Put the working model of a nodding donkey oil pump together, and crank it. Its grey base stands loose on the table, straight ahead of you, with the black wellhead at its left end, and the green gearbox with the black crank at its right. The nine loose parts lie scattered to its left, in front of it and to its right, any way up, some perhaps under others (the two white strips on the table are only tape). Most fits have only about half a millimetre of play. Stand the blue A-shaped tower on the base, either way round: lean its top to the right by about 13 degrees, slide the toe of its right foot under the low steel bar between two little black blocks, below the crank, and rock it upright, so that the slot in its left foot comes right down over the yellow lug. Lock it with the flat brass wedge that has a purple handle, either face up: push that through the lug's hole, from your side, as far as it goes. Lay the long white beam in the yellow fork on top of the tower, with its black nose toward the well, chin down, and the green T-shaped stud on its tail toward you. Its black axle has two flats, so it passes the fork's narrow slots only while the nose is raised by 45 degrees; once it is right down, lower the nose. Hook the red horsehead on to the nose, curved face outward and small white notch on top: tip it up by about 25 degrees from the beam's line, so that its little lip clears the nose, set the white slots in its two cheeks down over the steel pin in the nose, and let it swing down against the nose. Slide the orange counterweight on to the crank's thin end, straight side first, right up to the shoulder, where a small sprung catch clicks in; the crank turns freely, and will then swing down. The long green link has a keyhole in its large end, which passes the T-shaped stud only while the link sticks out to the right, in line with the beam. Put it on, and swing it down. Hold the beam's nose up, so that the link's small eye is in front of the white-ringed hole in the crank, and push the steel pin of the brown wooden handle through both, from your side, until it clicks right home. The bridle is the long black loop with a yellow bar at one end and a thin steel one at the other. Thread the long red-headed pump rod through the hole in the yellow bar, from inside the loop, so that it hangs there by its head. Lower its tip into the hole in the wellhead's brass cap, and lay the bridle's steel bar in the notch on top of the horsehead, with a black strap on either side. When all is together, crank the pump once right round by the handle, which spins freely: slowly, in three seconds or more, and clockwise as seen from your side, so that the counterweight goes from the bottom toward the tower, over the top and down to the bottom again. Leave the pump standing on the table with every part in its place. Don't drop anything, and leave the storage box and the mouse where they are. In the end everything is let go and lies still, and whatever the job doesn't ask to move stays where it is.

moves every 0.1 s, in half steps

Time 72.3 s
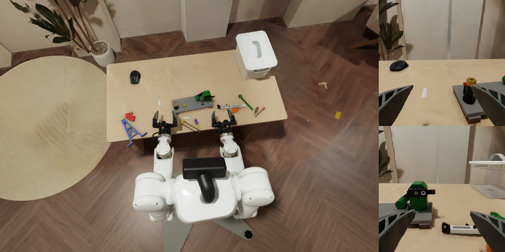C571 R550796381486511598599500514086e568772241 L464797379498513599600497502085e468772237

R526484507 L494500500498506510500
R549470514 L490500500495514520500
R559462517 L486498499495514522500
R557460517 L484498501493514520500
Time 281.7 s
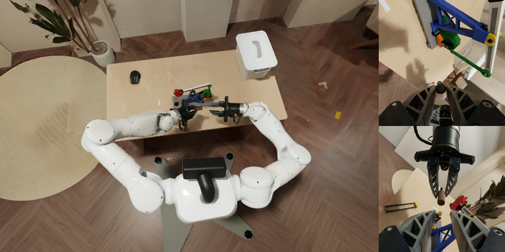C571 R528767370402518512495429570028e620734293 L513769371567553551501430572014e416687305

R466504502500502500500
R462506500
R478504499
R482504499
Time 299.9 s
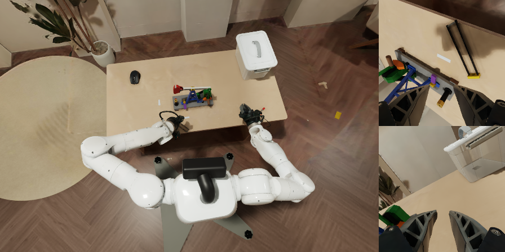C571 R584792391474522594586550512026e623743263 L486794366524577559418549470036e407709297

L530532493494494534505
L534526504495484530506
L536520510495476526500
L534520504493474520500
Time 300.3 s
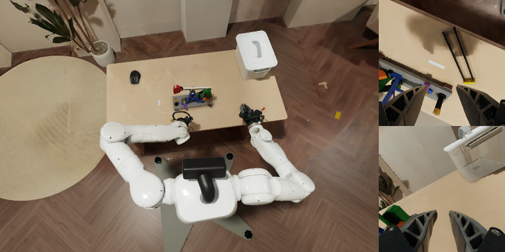C571 R584792391474522594586550512026e623743263 L491799367499582557415529457042e423712312

L528520497491472516500e582526550
L521522487491468516500e578526540
L521522481491468516500
L517522477489472516500
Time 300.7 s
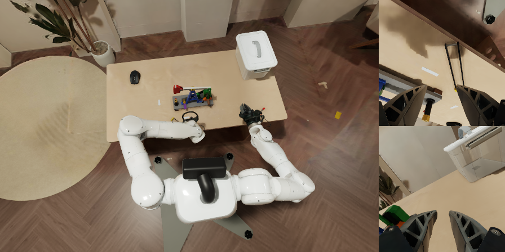C571 R584792391474522594586550512026e623743263 L494803364479584550423517439042e437715320

L511520478489476512500
L507516482492480510500
L505514486494486508500
L505512488496488506500e539486512
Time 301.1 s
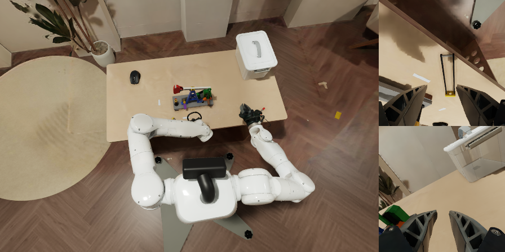C571 R584792391474522594586550512026e623743263 L495807359465585539432506427042e448717324

L503512486496488506500e537482512
L502506496498490506500
L500508492496490506500
L500508490496490506500
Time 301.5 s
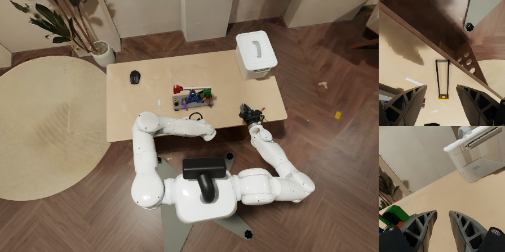C571 R584792391474522594586550512026e623743263 L496808357459585534438501422042e454715325

L502506494498496502500e522488505
L502504498e514486505
L500498504
hold
